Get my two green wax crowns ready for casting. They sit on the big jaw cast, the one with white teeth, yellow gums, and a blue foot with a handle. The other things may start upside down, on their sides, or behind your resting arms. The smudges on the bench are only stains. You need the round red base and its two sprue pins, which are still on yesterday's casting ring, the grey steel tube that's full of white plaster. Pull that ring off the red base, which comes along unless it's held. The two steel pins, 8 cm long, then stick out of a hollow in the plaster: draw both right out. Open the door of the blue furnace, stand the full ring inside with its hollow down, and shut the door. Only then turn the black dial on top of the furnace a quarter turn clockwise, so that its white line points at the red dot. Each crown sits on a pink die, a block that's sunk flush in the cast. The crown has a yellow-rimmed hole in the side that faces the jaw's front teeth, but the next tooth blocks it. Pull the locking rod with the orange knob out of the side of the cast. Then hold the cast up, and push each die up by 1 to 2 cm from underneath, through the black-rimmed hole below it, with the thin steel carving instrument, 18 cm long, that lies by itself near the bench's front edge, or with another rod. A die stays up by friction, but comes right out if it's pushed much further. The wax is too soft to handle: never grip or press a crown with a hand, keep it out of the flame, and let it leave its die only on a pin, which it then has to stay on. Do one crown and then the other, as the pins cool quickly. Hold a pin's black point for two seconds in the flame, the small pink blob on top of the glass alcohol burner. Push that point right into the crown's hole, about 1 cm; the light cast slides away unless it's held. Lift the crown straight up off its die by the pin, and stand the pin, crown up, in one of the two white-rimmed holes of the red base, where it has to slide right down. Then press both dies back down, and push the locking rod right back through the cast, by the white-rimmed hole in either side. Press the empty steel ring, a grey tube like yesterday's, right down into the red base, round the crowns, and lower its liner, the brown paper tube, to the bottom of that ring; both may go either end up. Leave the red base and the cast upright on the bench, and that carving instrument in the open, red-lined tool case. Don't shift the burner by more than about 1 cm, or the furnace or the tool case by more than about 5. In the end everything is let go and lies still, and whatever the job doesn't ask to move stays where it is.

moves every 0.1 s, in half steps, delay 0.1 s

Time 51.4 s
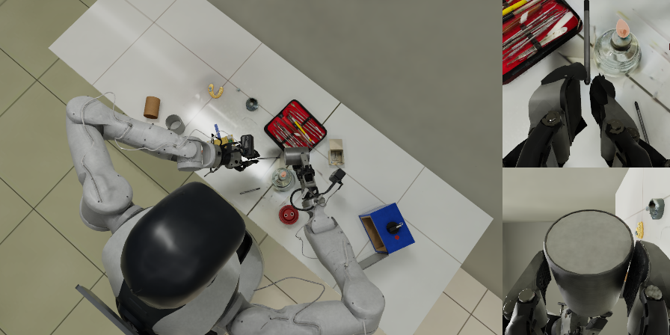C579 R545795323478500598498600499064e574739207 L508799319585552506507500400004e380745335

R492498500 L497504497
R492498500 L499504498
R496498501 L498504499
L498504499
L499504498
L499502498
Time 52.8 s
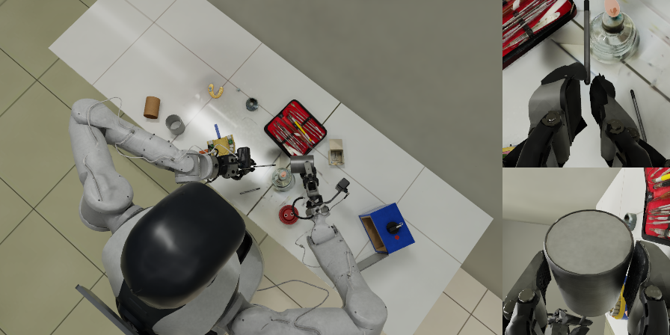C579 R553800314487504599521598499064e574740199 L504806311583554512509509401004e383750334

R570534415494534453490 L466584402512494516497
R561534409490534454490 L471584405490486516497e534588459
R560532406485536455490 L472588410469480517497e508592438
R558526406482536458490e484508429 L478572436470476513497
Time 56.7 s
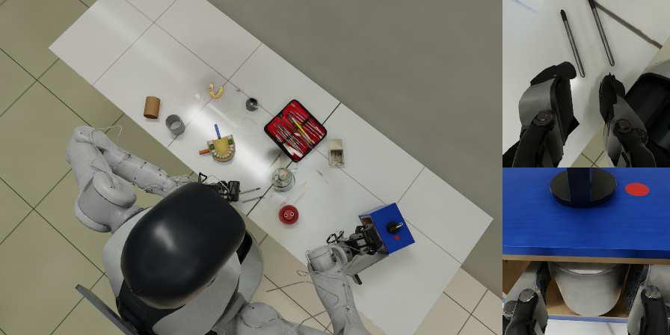C579 R621817257589516542542502409063e570749177 L489826291573568506497512401018e374765319

R507514506 L472460598536546489508
R499512504 L467470609529546491511
R498506501 L465474615522548494508
L465482623514544502510
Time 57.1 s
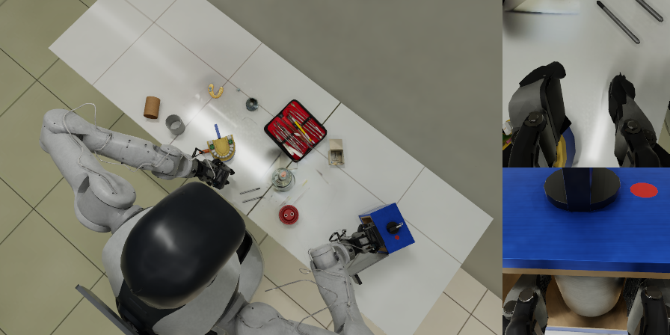C579 R623818259589515542542502409063e570750179 L482818310578562489460536416035e364744326

L466486621504542509507
L473490617498540514510
L476496614497536520507
L483498603494532521505
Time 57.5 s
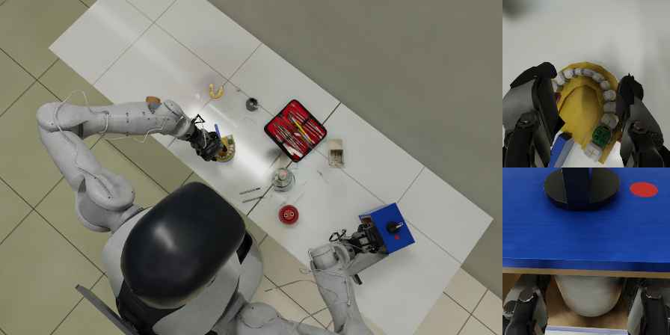C579 R623818259589515542542502409063e570750179 L474818328566567467434532432045e365738328

L487500596494528523500
L492502578496524522500
L492504568501522519500
L487508573504526524500
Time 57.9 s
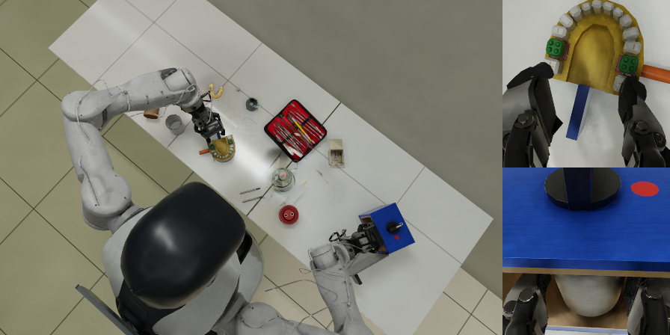C579 R623819259589515542542502409063e570750179 L470820346542575449414514451050e384739338

L486514575503530528500
L492512562507526520500
L497510541507520512500
L497506520503510505500
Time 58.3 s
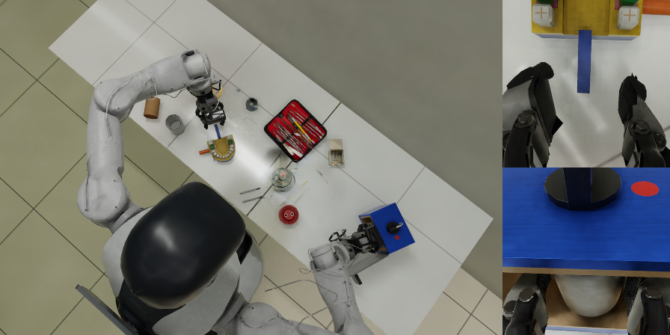C579 R623819259589515542542502409063e570750179 L467823357519581444405501469050e404734344

L502500509
hold
hold
L502498499
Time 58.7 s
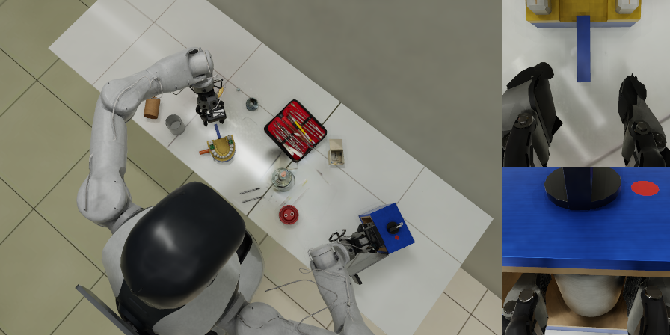C579 R623819259589516542542502409063e570750179 L467824359516582445404499471050e408734344

L502498499
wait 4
R499500502500498500514 L505512491500500500489
R499500502500498500510 L508526484500500500489
R478498488500500500508 L509538475500500500485
R453502473 L507540473500500500490
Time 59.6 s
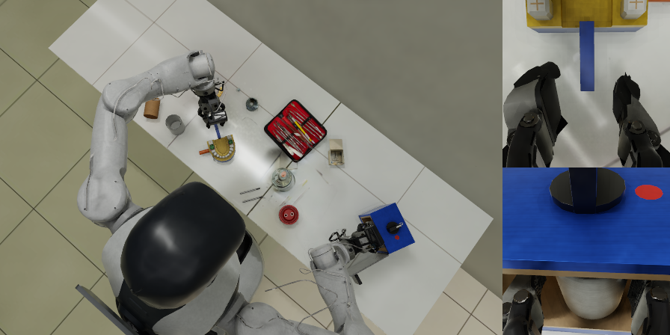C579 R623818259589515543543503410072e570750179 L468826358517582445404500471041e408735344

R433506464 L504532476499500502494e513504499
R425506462 L505526481e516498500
R434504468 L497514495501502502469
R445502475495500505500 L498504499500500500469
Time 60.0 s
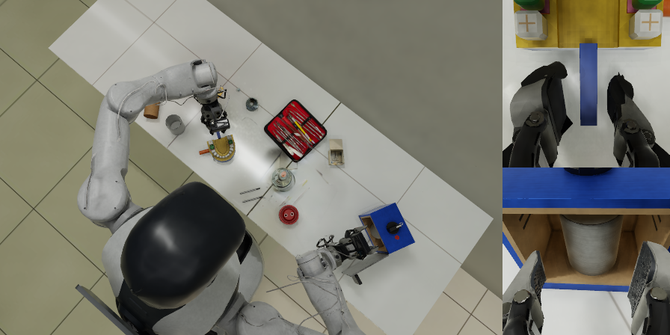C579 R611817254589514543543503410072e569750175 L470832353517582445404500471031e409737344

R460484494485504509500 L499500502500500500483
R473466509478506513500e495486478 L499500502500500500488
R485454519482504512500e510464501 L499500502500500500488
R492464508483504510500 L499500502500500500488e512484503
